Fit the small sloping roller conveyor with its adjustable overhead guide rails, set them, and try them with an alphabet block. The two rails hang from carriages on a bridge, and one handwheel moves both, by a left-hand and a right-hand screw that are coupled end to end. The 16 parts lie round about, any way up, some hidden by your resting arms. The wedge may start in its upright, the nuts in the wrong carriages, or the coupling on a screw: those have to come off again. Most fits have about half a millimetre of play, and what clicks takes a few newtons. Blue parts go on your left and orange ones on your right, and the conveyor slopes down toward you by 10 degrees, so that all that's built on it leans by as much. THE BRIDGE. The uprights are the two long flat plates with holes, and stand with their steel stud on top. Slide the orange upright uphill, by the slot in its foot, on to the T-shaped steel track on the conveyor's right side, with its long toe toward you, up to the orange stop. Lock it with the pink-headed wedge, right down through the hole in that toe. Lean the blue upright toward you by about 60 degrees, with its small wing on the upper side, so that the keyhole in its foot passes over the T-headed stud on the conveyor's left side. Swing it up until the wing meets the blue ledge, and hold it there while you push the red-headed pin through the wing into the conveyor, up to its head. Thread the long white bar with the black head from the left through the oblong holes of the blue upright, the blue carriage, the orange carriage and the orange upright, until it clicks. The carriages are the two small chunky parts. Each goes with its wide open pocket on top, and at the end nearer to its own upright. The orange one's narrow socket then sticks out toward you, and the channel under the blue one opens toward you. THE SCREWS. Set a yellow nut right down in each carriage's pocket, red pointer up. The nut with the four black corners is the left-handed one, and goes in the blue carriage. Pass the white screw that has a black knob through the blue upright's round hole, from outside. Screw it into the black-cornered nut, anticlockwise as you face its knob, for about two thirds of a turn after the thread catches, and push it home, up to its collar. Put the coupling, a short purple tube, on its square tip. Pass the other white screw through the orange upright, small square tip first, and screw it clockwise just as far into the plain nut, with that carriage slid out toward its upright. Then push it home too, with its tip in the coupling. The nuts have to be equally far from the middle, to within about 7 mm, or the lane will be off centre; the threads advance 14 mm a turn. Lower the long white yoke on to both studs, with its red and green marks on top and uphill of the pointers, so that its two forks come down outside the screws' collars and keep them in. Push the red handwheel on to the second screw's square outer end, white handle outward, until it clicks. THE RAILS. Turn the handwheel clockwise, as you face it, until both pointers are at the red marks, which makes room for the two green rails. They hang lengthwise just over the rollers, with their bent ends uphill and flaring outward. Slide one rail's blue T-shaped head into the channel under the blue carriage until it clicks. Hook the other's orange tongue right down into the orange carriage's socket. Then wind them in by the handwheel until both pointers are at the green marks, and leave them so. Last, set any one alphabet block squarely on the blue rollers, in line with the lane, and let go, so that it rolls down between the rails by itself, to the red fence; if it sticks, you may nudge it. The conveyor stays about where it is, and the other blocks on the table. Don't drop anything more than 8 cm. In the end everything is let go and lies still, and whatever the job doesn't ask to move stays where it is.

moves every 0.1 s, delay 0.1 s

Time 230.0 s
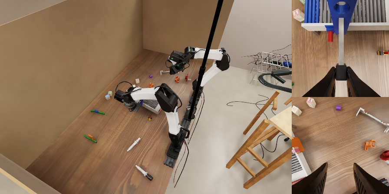C546 R556711529472588539580499560044 L479730454514586549584516448016

R525538512496498497500
R524540511496498497500
R523542510495497498500
R521542509495497498500
R520542508495496499500
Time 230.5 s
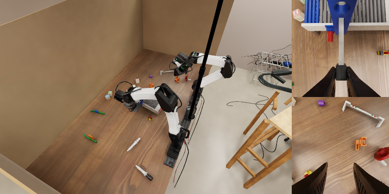C546 R566722537474587542584499554044 L479730454514586549584516448016

R519543507495496499500
R518543507495496500500
R517542505495497500500
R515539503495498500500
R512535501495498500500
